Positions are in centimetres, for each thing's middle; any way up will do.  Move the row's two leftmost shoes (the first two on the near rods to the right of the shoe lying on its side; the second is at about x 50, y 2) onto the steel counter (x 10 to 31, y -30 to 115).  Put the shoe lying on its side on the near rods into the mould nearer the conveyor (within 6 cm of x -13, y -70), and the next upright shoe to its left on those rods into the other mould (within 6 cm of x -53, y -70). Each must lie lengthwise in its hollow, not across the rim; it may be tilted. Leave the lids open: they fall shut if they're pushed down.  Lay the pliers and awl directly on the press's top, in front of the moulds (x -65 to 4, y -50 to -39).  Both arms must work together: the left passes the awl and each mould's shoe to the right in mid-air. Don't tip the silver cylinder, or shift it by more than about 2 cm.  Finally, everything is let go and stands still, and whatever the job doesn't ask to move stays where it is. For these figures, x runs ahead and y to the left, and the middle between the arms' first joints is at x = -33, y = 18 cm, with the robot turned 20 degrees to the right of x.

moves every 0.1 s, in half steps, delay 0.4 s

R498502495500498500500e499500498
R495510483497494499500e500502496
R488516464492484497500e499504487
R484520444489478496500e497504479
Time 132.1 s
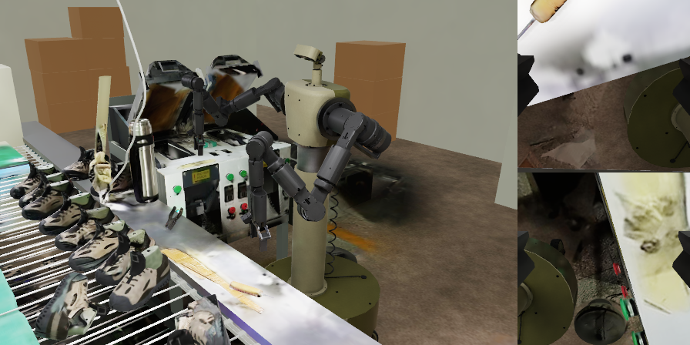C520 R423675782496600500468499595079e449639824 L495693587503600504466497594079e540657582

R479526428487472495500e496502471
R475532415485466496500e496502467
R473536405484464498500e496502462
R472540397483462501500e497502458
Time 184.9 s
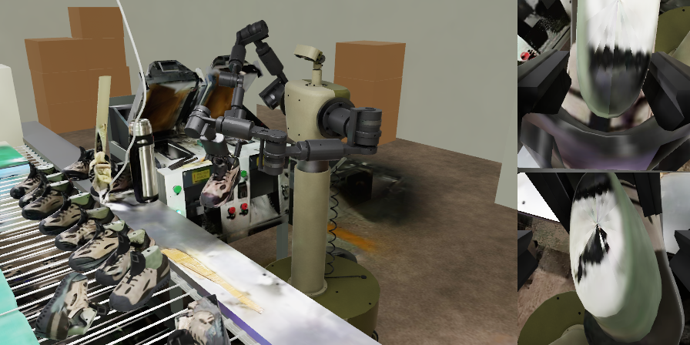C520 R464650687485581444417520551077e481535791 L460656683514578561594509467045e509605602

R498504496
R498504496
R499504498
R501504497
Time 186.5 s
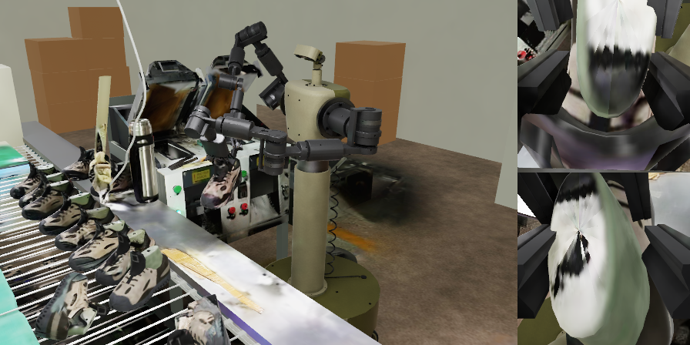C520 R463653686484582445416518552049e479537788 L460657682515578560594508466045e509605602

R503498497 L497496503
R503498497 L497496503
L497496503
L497496503
L497496503
L497496503
L497496503
L497496503
L497496503
L497496503
L497496503
L497496503501500502533
L497496503501500502533
L497496503502498499531
R502500499500498500460 L499502498500500500513
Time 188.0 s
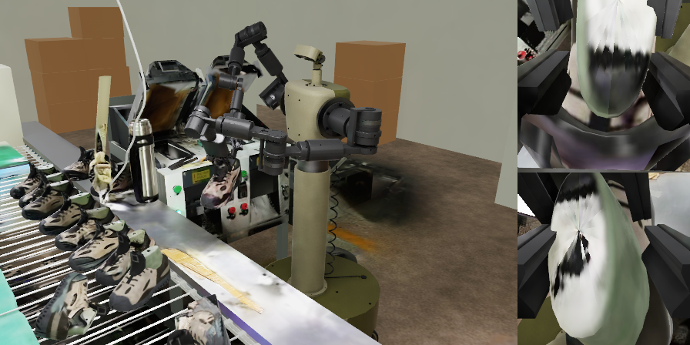C520 R463653686484582445416518552049e479537788 L460657682515578560594508466045e509605602

R497498499498500501460
R499498498498500501460
L501504497
hold
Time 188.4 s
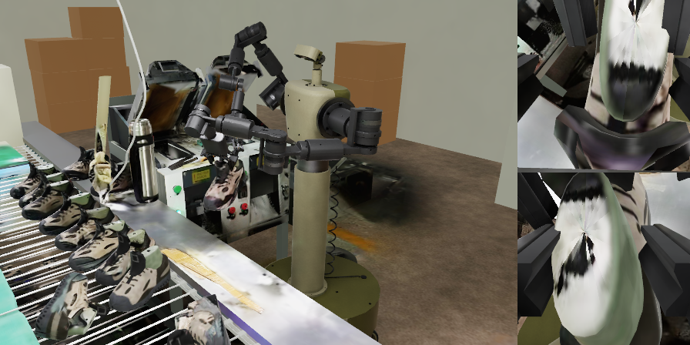C520 R464654686485582445417520552045e479537787 L459655684514577562594510466076e509604602

L498494490
L494486481
L493482479
L495482478
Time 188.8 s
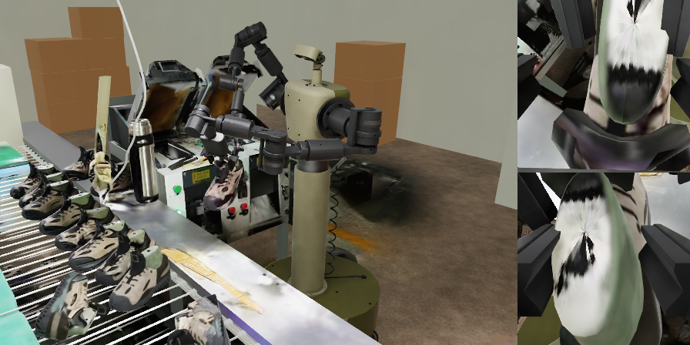C520 R464654686485582445417520552045e479537787 L460655684514577562594510466076e509604602

L495482478
L495490485
L495490485
L496486480
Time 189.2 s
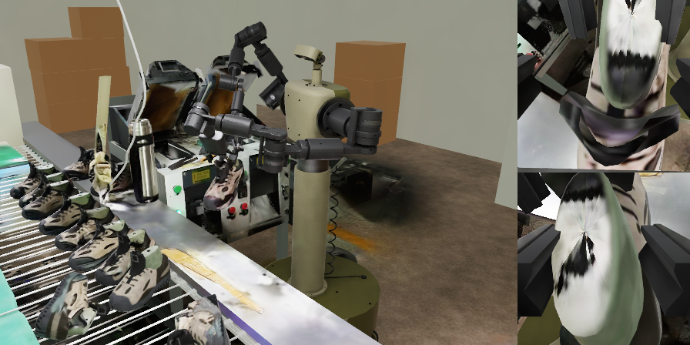C520 R464653686485582445417520552045e479537788 L459652680514577562594510466076e509603602

L495482478
L493482479
L493482479
L496490486
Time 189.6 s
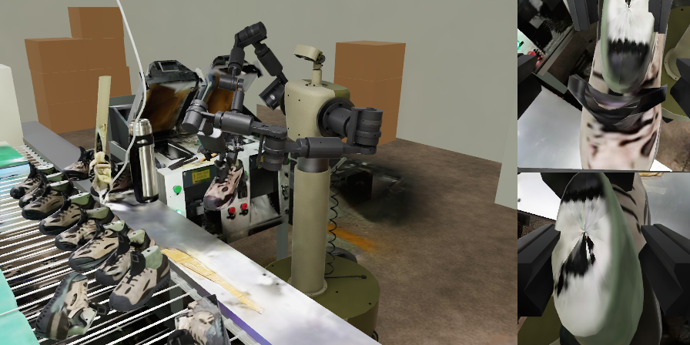C520 R464653686485582445417520552045e479537788 L458649677514577562594510466076e509600602

L499498494
hold
hold
hold
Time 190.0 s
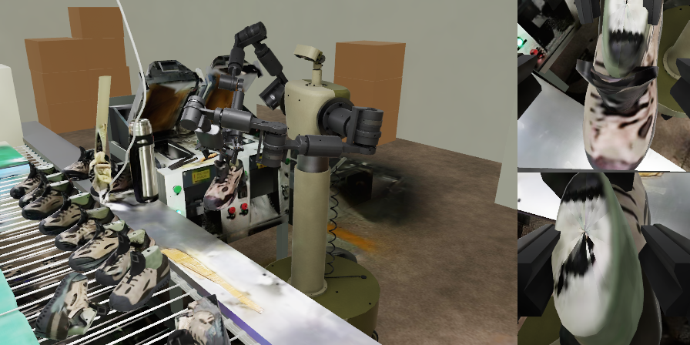C520 R464653686485582445417520552045e479537788 L456645673514577562594510467076e509598603

R501500502e497500503
R501494508501500497490e492502512
R502488514500500496490e485502526
R501482522501502493490e480506539
R501474528501500493490e474508551
R500468535500500491490e470512566
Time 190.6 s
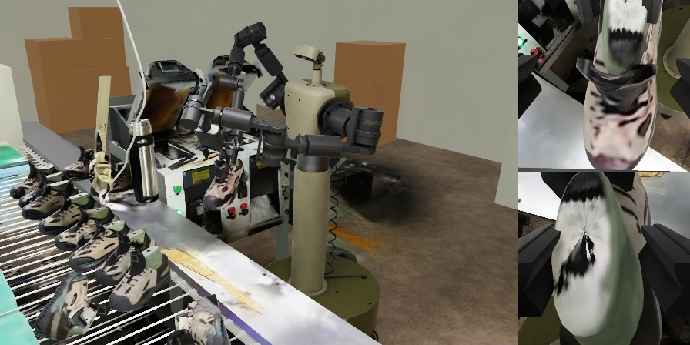C520 R464653686485582445417520552045e478537789 L456645672514577562594510467076e509598603

R501462541500500489490e469516577
R502456549499498487490e468522586
R503450556497496488490e470528596
R500448565497496488490e475536603
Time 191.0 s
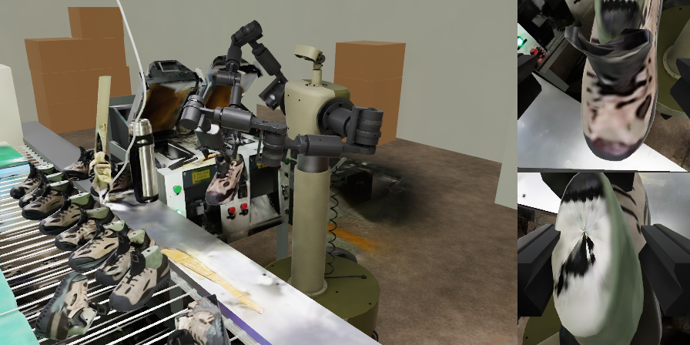C520 R465649691489583445418524552045e474539798 L456645672514577562594510466076e509598603

R500444574498496490490e480544609
R500442583496494491490e487552613
R499444592494492492490e497560617
R498448604495494493490e506568618
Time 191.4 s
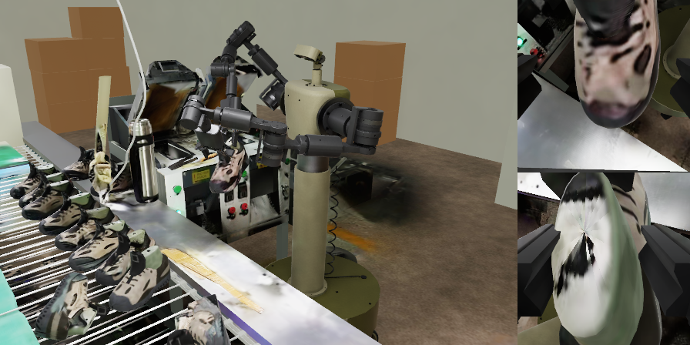C520 R465639702497583445419530550045e468544817 L456645672514577562594510466076e509598603

R496450611494494496490e516574615
R496456620493492499490e528580612
R499466627494494501490e540584605
R504476632496496502490e550586598
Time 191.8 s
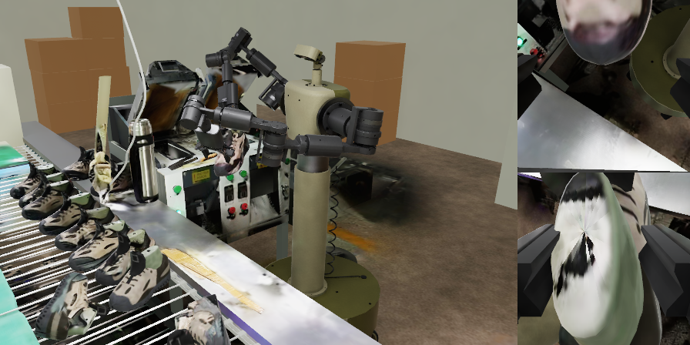C520 R465628721505582443417536544045e466555840 L456645672514577562594510466076e509598603

R505486635496496502490e558588588
R510496638497498503490e569588581
R517506637498500505490e577586571
R524514634501500506490e583584560
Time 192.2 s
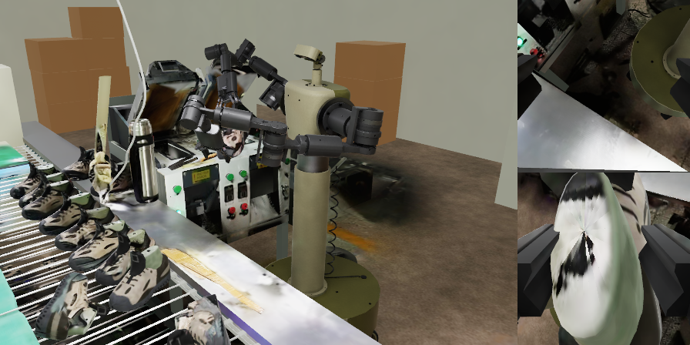C520 R464620747508580440415537538045e473572863 L456645672514577562594510466076e509598603

R531522630502502504490e585578548
R539526623502504504490e587576538
R543530612504504505490e585568528
R545534602505504502490e582558518
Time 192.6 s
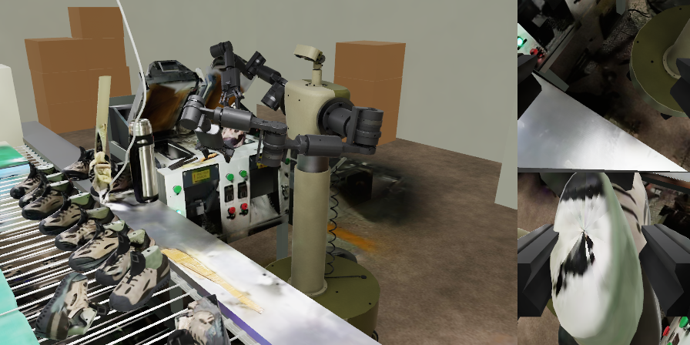C520 R467619776506579439413534535045e487590879 L456645672514577562594510466076e509598603

R549536592506506499490e580552513
R550532579504506500490e572546505
R547528567504504500490e564540502
R544526555506504499490e554530498
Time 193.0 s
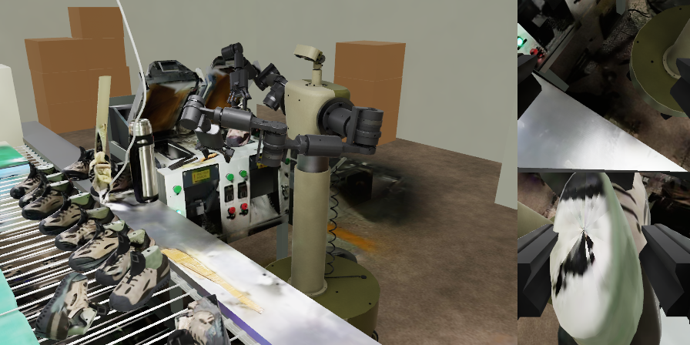C520 R475625801502581441412530538045e504605886 L456645672514577562594510466076e509598603

R536520543504504498490e542522497
R528514529502502499490e531516497
R517508514e517508499
R507504506e506502499
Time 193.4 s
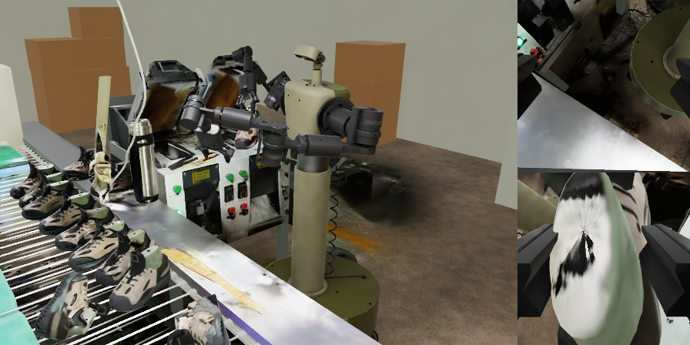C520 R484632817500583445414528542046e519614888 L456645672514577562594510466076e509598603

hold
hold
hold
hold
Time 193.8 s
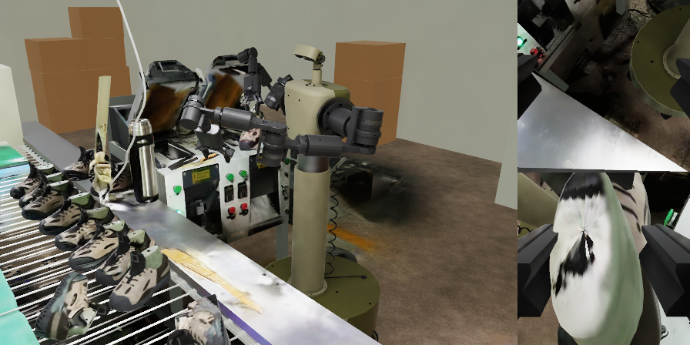C520 R489634822499584446415527544046e525618887 L456645672514577562594510466076e509598603

R496500502502504499490e500498500
R480504513503516501490e504504498
R458510529506532504490e510512498
R440512546507548506490e515516495
R427510563505560507490e519522494
R421506583503570507490e521526493
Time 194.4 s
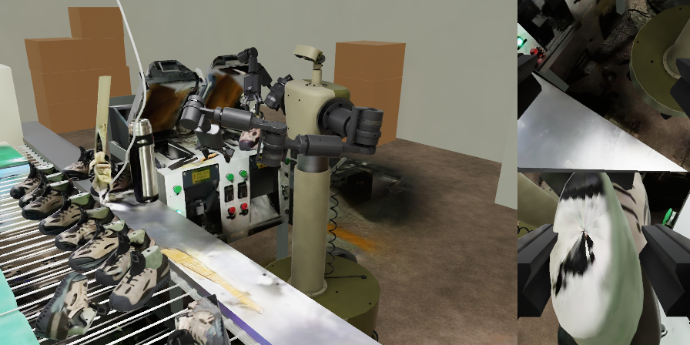C520 R488635823498584447416527546046e525618887 L456645672514577562594510466076e509598603

R423504604501580508490e524530490
R431502622498588510490e526534489
R444498636493590510490e525536487
R460496647489594509490e524536485
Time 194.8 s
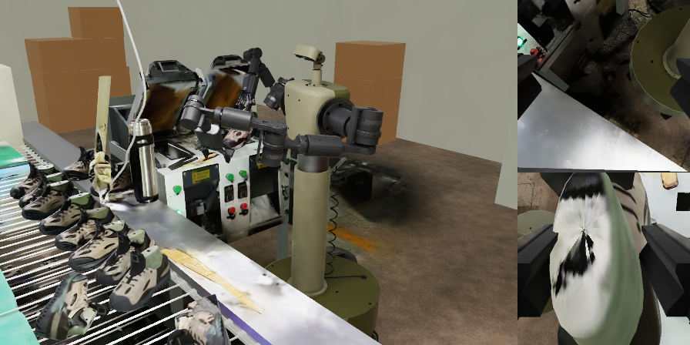C520 R475637834475586455439522576046e529622886 L456645672514577562594510466076e509598603

R481498650485594511490e523536483
R503500650483590510490e521536482
R521504642482584508490e519532483
R533510625483576510490e517530484
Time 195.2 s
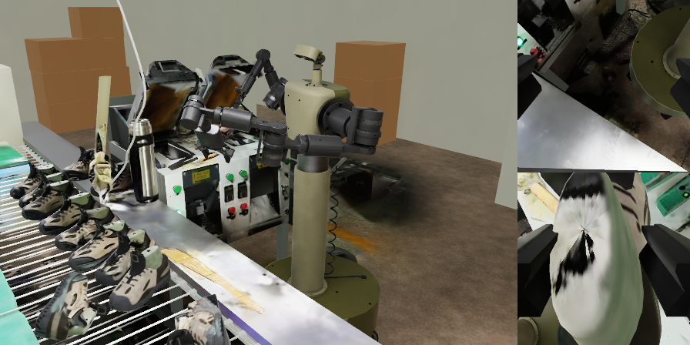C520 R462637861448583479498523597046e534629884 L456645672514577562594510466076e509598603

R539512608483566510490e514530483
R540512585484554507490e510522487
R534510562489540505490e507516490
R522508534495524502490e504510494
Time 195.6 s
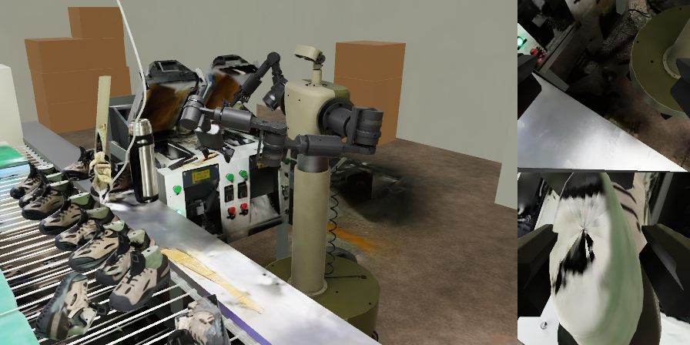C520 R463638891438578507555537575046e538636880 L456645672514577562594510466076e509598603

R508502514498510501490e501504497
hold
hold
hold
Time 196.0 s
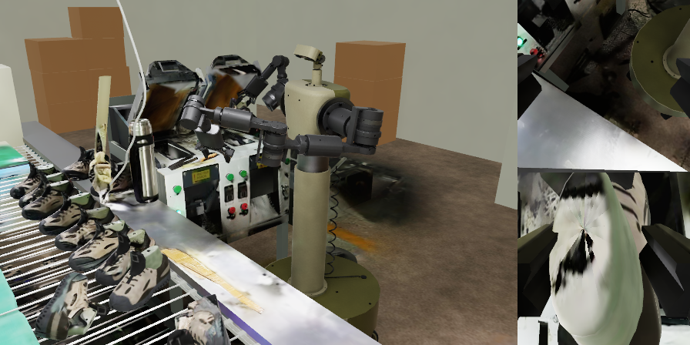C520 R470640907439577522575546548046e540640878 L456645672514577562594510466076e509598603

hold
R495510504
R493522510
R492526512
R492524512
R491524510
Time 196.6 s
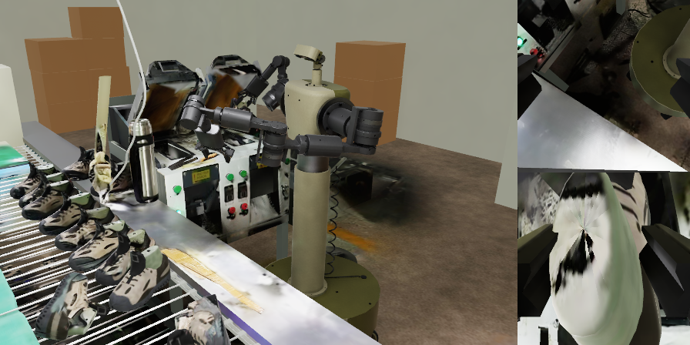C520 R471641908440577523576546546046e540641877 L456645672514577562594510466076e509598603

R491526510
R491526510
R494516507
R494516507
